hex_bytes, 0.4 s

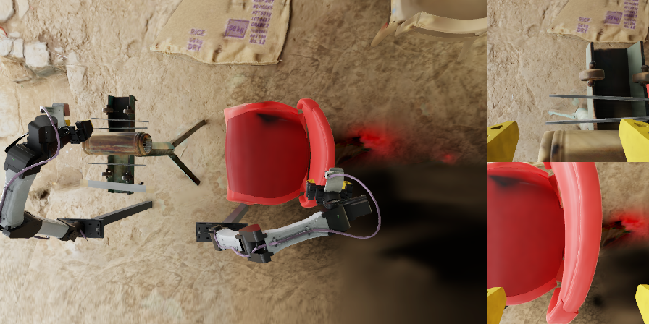R 129 1179 -103, -6 88 47, 100 8 -3, 94. L -717 1042 105, 2 85 53, 100 -2 -1, 72. Camera 2003, -14 99 -3, 99 14 0

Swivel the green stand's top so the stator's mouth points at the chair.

80080080080080080000281F80D80B7FA80B7FE3E0
